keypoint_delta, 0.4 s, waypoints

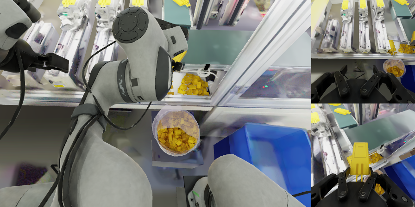R 56 444 416, 28 82 50, 87 -1 -48, 68. L -296 338 295, -2 89 46, 100 3 -1, 88. Camera 719, 2 88 48, 100 -2 0

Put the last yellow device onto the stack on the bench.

R467504447506500494484501511
